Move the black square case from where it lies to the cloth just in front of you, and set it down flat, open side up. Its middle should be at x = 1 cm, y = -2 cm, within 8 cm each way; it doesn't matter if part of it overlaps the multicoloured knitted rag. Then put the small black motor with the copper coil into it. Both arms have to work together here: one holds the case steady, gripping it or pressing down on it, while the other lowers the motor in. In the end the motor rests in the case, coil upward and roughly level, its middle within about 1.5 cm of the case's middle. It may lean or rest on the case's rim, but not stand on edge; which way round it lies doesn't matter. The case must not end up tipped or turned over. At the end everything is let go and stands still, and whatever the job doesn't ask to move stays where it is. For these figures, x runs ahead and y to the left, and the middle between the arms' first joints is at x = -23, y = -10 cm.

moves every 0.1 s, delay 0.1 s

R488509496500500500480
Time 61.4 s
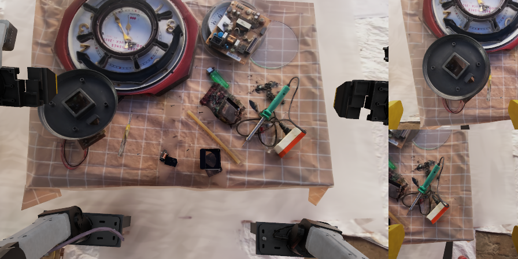C575 R584627296504587548600499492094 L422625309503587549600499495094

R477517492499500500480
R477515491500500500490
R477511489503502500500
R475513489503503499500
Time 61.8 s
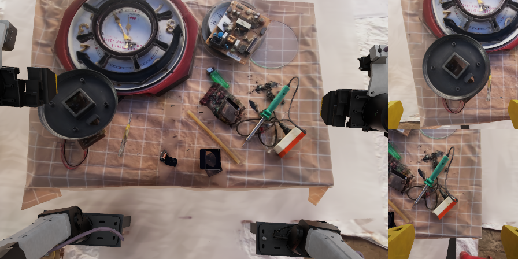C575 R577634295501589545600500496075 L422625309503587549600499495094

R470518487502503500500
R470519487502504500500
R472519487502505500500
R472519488502506500500
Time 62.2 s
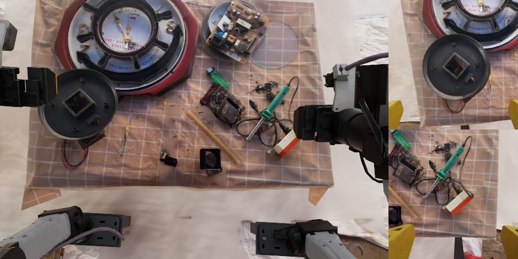C575 R565642290500590544600500500075 L422625309503587549600499495094

R473519489502506500500
R473520490502506500500
R473519490503506500500
R473518490503506500500
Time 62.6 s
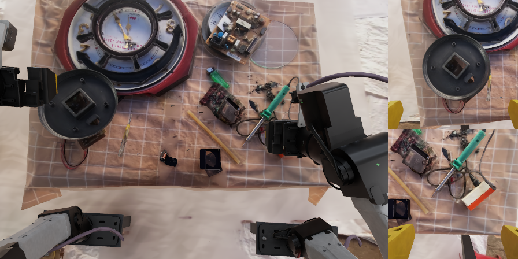C575 R552652286500591542600499502075 L422625309503587549600499495094

R473518490503507501500
R473519492503507501500
R484512496503507501500
R484513496503507500500
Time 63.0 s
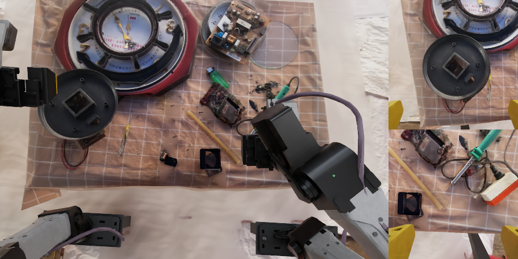C575 R543658282499591542600500502075 L422625309503587549600499495094

R478516495503505500500
R471522493502504500500
R471524493501505500500
R472524493501505500500
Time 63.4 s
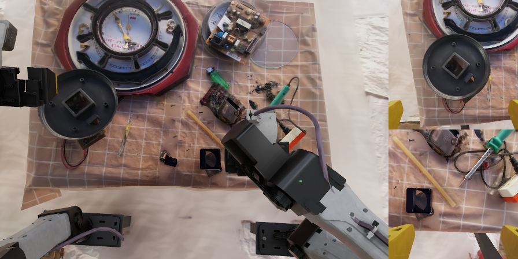C575 R534665279499591542600499503075 L422625309503587549600499495094

R471524493502505500500
R472526494502505500500
R474528496502505500500
R477527498502504500500
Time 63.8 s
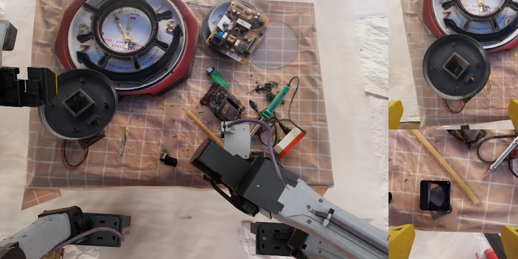C575 R524674276500592540600499502075 L422625309503587549600499495094

R485519500503504500500
R492517503503503500500
R495516507503503500500
R497516507503502499500
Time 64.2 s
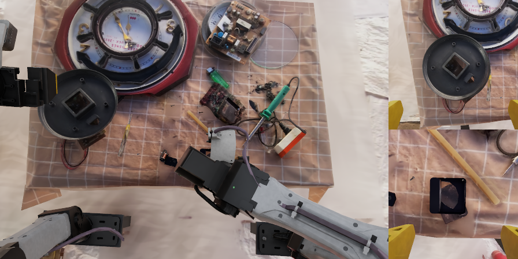C575 R518682275499591540600500501075 L422625309503587549600499495094

R499515507502502498500
R500511507503502499500
R499509507503502499500
R500508506503502499500
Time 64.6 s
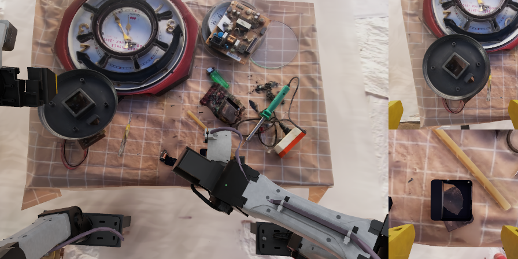C575 R516687276499591540600500500075 L422625309503587549600499495094

R500508506502501499500
R500508506
R500507506
R501505506
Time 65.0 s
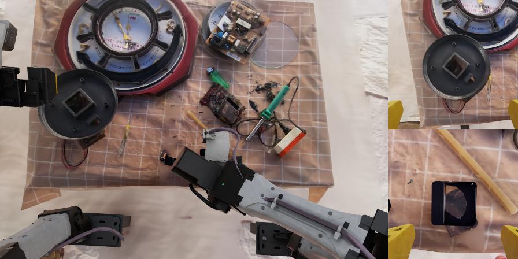C575 R515690277499591541600501500075 L422625309503587549600499495094

R502502505
R502500505
R503500505
R502500505
R503500505
R502500504
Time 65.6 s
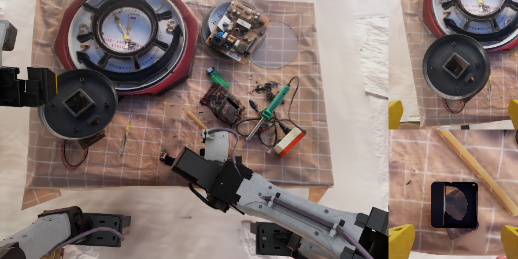C575 R515691277500591541600501500075 L422625309503587549600499495094

R502500503
R501500502
hold
hold
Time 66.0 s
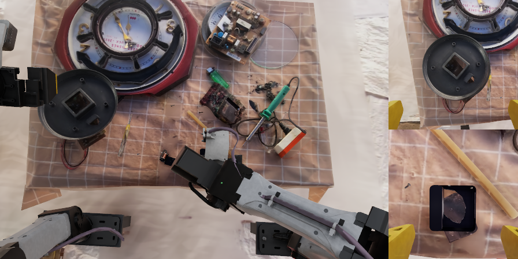C575 R516691278500591542600500500075 L422625309503587549600499495094

hold
hold
R499506502
R498512503
R499517503
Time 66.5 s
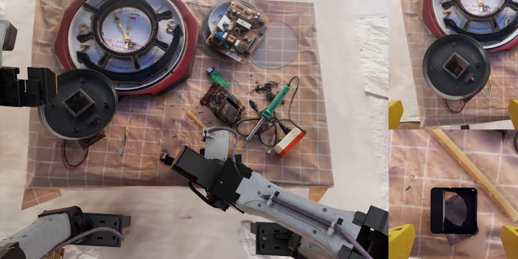C575 R515692279500590543600501499075 L422625309503587549600499495094

R499517503
R500512502
R500509500
R500507499
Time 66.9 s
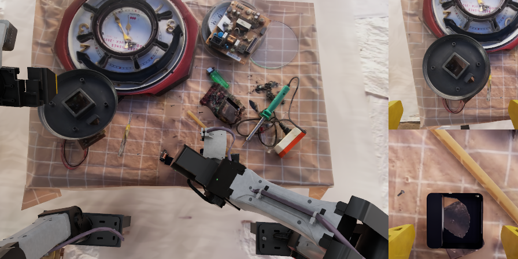C575 R515697280501590543600500499075 L422625309503587549600499495094

R499507499
R500507499
R499507499
R498507500
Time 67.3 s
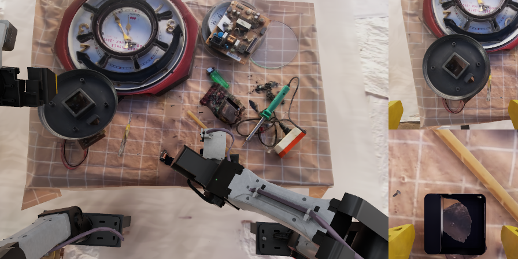C575 R515699280501590543600500499075 L422625309503587549600499495094

R498507500
R498507500
R499505499
R499503499
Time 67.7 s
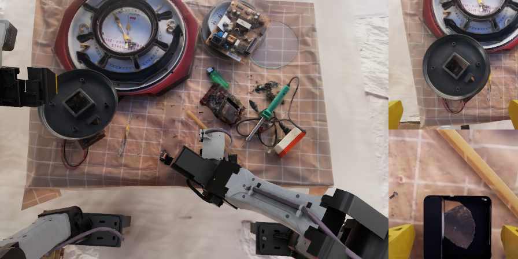C575 R514701280501590543600500499075 L422625309503587549600499495094

hold
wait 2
R499500499500500500495
R499500499500500500495
R499500499500500500492
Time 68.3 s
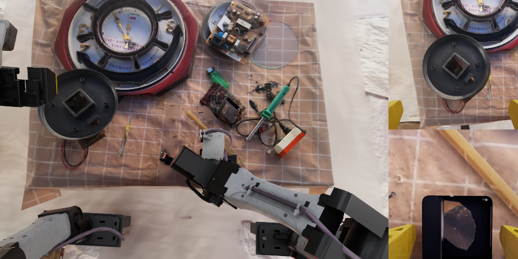C575 R514702280501591542600499499072 L422625309503587549600499495094

R499500499500500500492
R499499499500500500492
R499499499500500500492
R500499500500500500492
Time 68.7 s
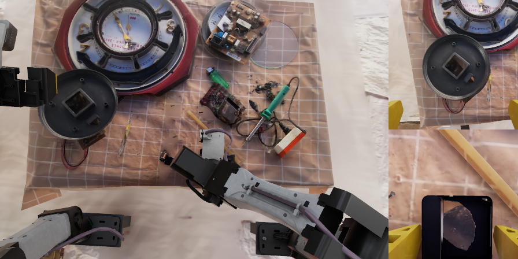C575 R515702280501591542600499499060 L422625309503587549600499495094

R500499500500501500492
R500499500500501500492
R500499500500501500495
R500499501500500500495
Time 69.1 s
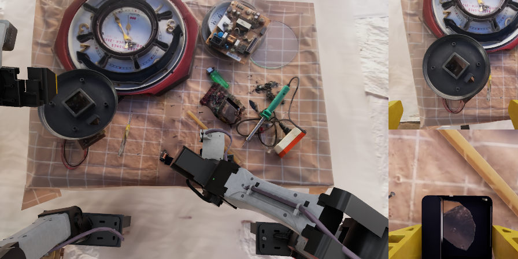C575 R515702280501591542600499499056 L422625309503587549600499495094

R500499501500500500506
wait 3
R499494501
R498489503
R497482502
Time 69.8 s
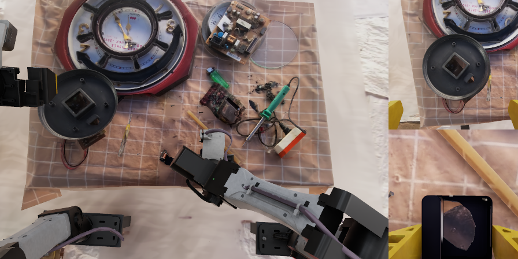C575 R515702280502591542600498499056 L422625309503587549600499495094

R494476500502500503500
R486470500503498505500
R479466502504496506500
R469472513503491507500
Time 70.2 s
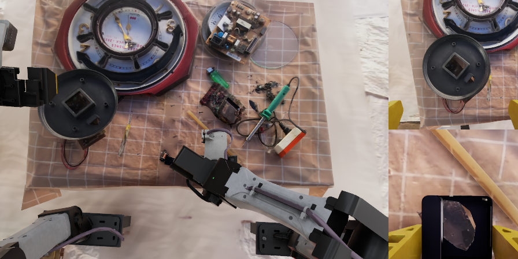C575 R516697278505592540600494500056 L422625309503587549600499495094

R464480524503486506500
R468487524502486504500
R469495527500483502500
R467498529499480502500
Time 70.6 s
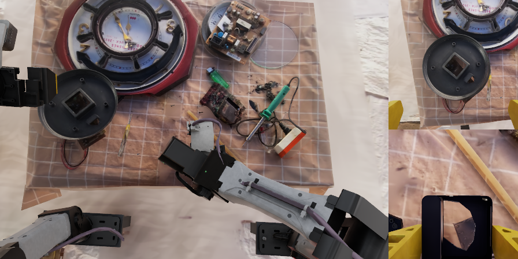C575 R508693284498590543599497510056 L422625309503587549600499495094

R470497526499482503500
R469497526499482503500
R468499527499482503500
R466499529500483503500
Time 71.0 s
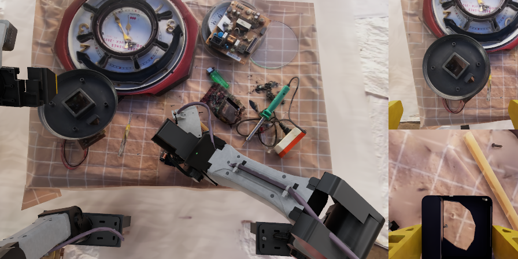C575 R501694293492591541597497525056 L422625309503587549600499495094

R475498520500487503500
R480504513500491503500
R484508511500494504500
R486511510500496504500
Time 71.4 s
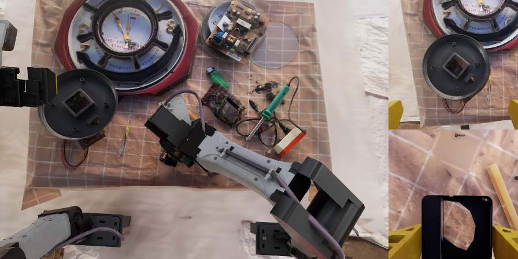C575 R495697299488591540593497536056 L422625309503587549600499495094

R488510509499497503500
R489507508499498503500
R489505508500499504500
R488503509501499505500
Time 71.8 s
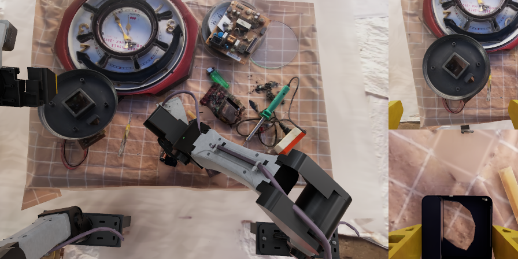C575 R494701300489592539593496537056 L422625309503587549600499495094

R489503509500499505500
R491505508500499504500
R491503507500499504500
R492501506500499503500
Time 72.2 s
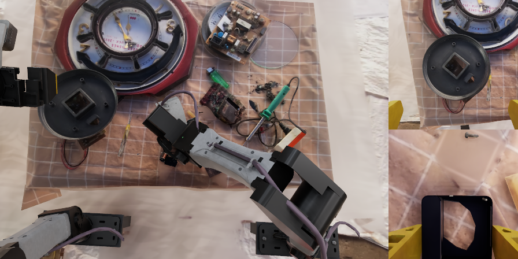C575 R493702301487591540593497536056 L422625309503587549600499495094

R493501505499499503500
R493501504499499503500
R494501504499499503500
R494501504499498503500
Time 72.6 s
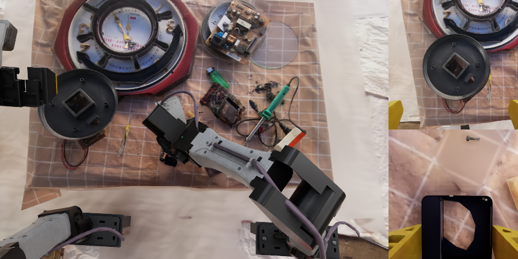C575 R492703302487591540593497536056 L422625309503587549600499495094

R495501503
R496500501
R497500500
R498500500
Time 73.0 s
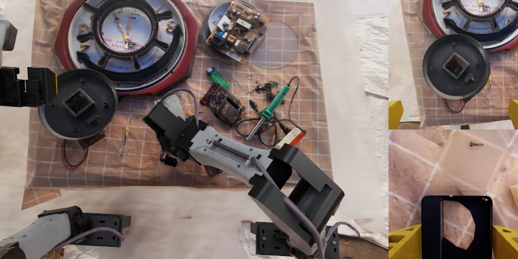C575 R491703302485591539593500537056 L422625309503587549600499495094

hold
hold
hold
R500498500500501500527 L507512494503506500484
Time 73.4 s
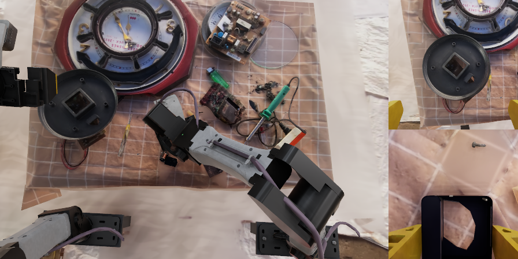C575 R491703303484591539593500538056 L422625309503587549600499495094

R500497500500501500527 L514523489506511499484
R499495501501501500515 L520530483508517498492
R497493501 L523527482510521497500
R496489501 L525526483511524496500
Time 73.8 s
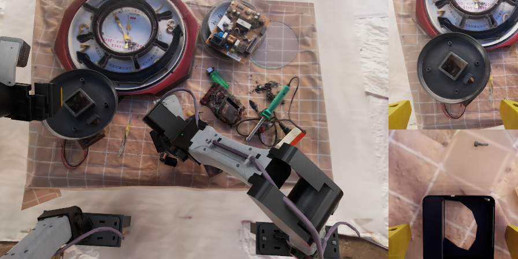C575 R491703302484591538592500538082 L424633306507584554599500487079

R496486501 L525525485511526495500
R497480500 L524524486511526495500
R497474500 L524523487511527494500
R500470494501497500500 L524522487511527493500
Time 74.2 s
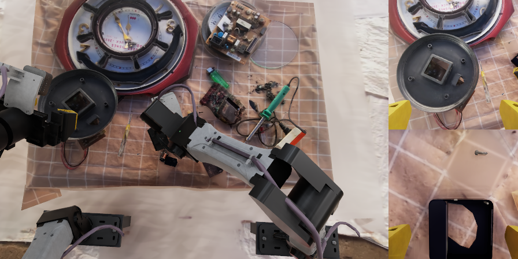C575 R490700303485592537592499538082 L431644300524577559593499464079

R501467490501493501500 L525520488512527492500
R500468482501487502500 L526519489513528492500
R496470477502483503500 L527519489514528491500
R496478470501479502500 L526519489514528490500
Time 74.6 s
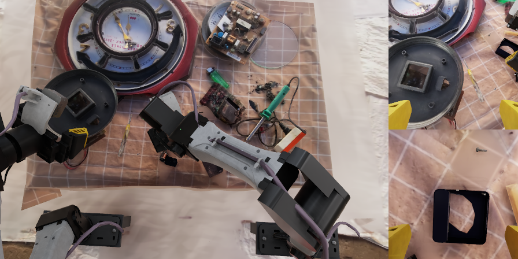C575 R490695301483592535590500544082 L435652296540571558584496446079

R499489464500477499500 L526519489514527490500
R499494463499477498500 L527520491514527489500
R499494466499479499500 L526519492514525489500
R499492473500483500500 L520514494511519491500
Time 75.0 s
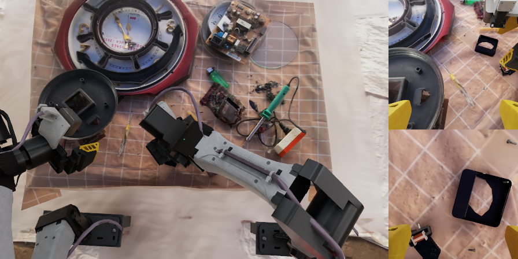C575 R489693294477593530579500562082 L442661293559562551568495427079

R500491475501487500500 L517510496510514492500
R500492477501490500500 L514508498509511493500
R501492478501492501500 L514509497506509493500
R502492481501493501500 L513508496504507494500
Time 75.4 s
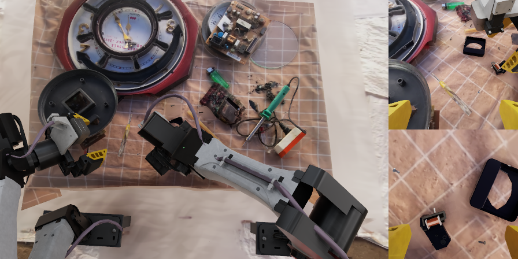C575 R488693289474593526571500571082 L445667292568556547558497419079

R503492483501494501500 L512506497504506495500
R501491484501495501500 L512504497503506495500
R501491484501495501500 L512504496503506494500
R502491484501496501500 L511505496503506494500
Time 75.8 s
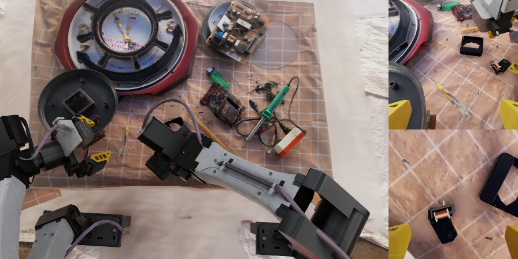C575 R488693286473593524567500574082 L447670291571554546556498417079

R503492484501496501500 L511505496502506494500
R504492486501497501500 L510502497502505495500
R504492489501497501500 L509499497502504496500
R504492490 L508498497502503496500
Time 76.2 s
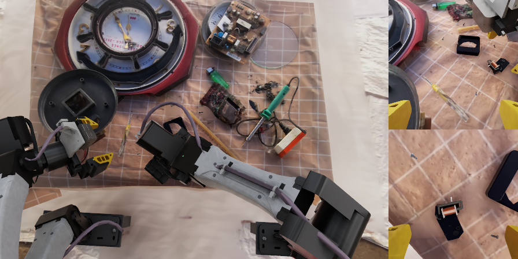C575 R487693284473593523566500576082 L448672291573553544553497416079

R504492491 L507498497502503496500
R504492491 L507497498502503496500
R504491491 L507496498502503496500
R502492493 L505497498502502497500
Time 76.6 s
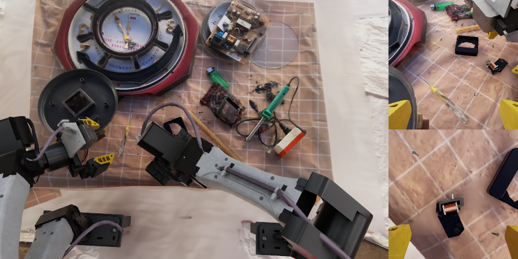C575 R488692283472593523564500576082 L449672291574551543552496415079

R502496496 L503498499501502498500
R503500498 L502499499
R502502499
hold
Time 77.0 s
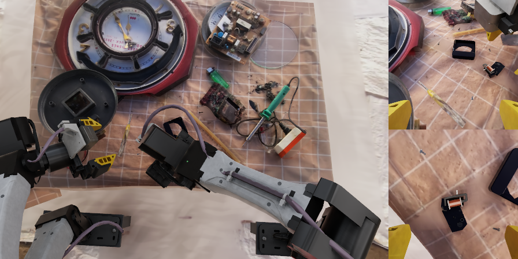C575 R488691282471593524564500577082 L450672290576549543551496414079

hold
hold
R496507500500502500495
R492513501500503500495
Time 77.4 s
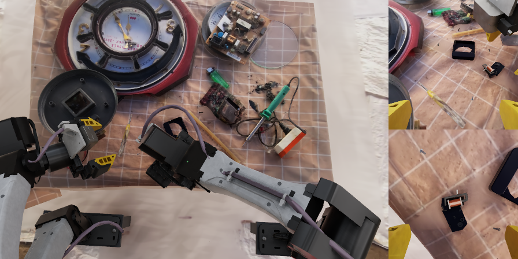C575 R488691282471593524564500577081 L450672290576549543551497414079

R489519501500504500492
R490525503499505498492
R494525503499505497492
R496520504500505497492
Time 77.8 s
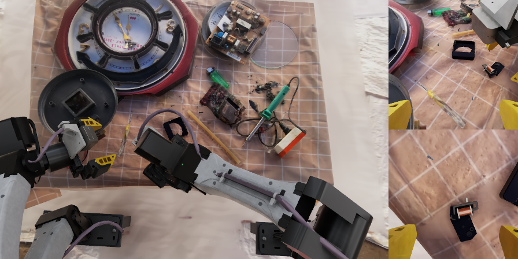C575 R484694281470592524564501577071 L450672290576549543551497414079

R497516505501504499492
R498516505500503498492
R501518505500503497492
R502520504500503497492
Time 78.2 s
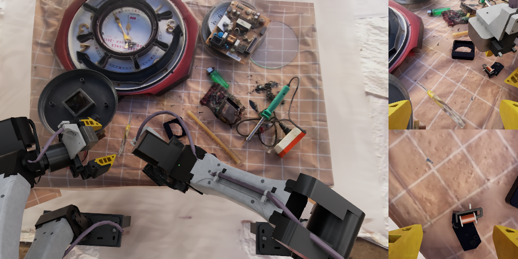C575 R483696281469592524565502576059 L450672290576549542550496414079

R501520505500503498492
R502520505499503497492
R503521505499503497493
R503518505499503497500
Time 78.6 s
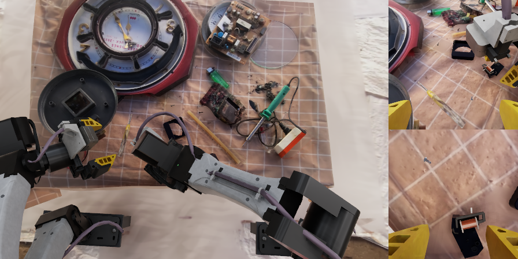C575 R483698282469592525565502576048 L450672290576549542550496414078

R503515505500503497500
R503514505499503497500
R503514505500503497500
R503513505500503497500
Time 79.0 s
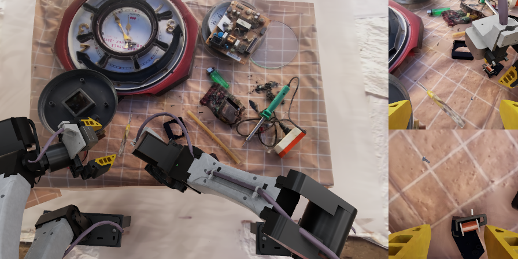C575 R482699282470592525565501576046 L450672290576549542550496414078

R503512505500503498500
R503510504
R502505503
R502503501
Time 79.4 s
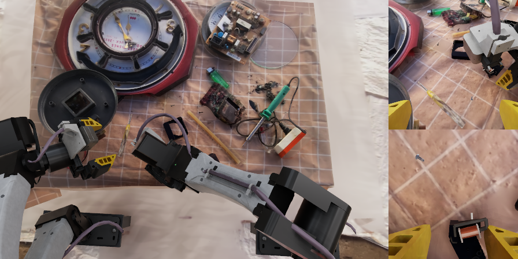C575 R483702282471593525566501575046 L450672290576549542551496414078

R502502501
R501502501
hold
hold
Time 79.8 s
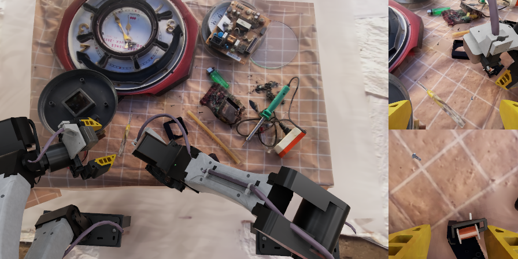C575 R483703282472593525567500574046 L450672290576550542551496414078

hold
hold
R502500502500500500495 L500499501501500500505
R503500504500500500495 L500499501501500500505
R503499503500500500492
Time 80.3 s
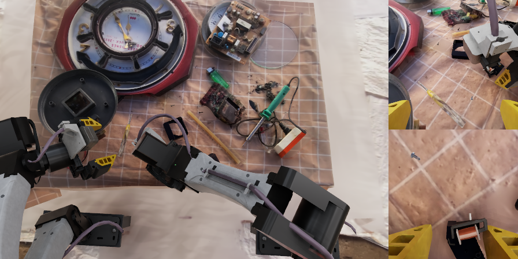C575 R483703283472593525567500574043 L450672290576550542551496414081

R501499502500499500492
R500498501500499500492
R500498500500499500492
R499493501500499500492
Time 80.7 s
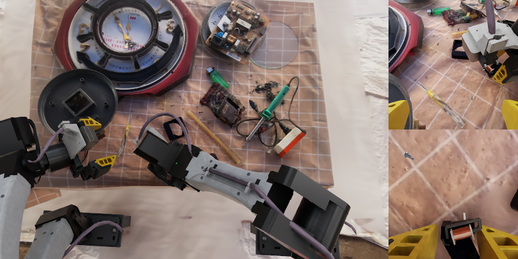C575 R484703283472593525568500574030 L450672290576550542551496414083

R498488502500499500492
R499481501500499500492
R499474501500499501495
R501465503500502504495
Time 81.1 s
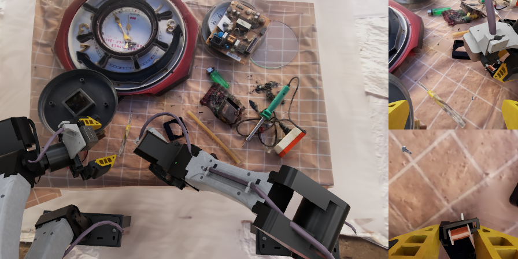C575 R485703282475594524568499574027 L450672290576549543551497414083

R502455507500505507506
R502455519500511511500 L506502501
R501460528498516514500 L511504503
R503469531497519515500 L520509502497499498500
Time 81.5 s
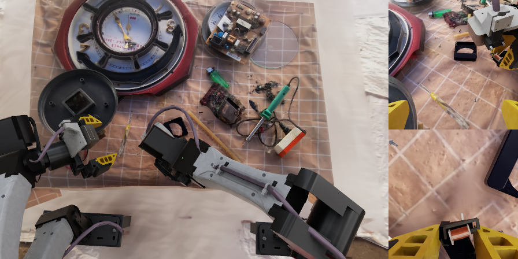C575 R491697286477594524575502567027 L451670293576548544549503413083

R503475529496520515500 L525516499494499496500
R501475527497519516500 L531521499491498495500
R501476527498519517500 L534524500490498494500
R498477519499513514500 L523523497487496495500
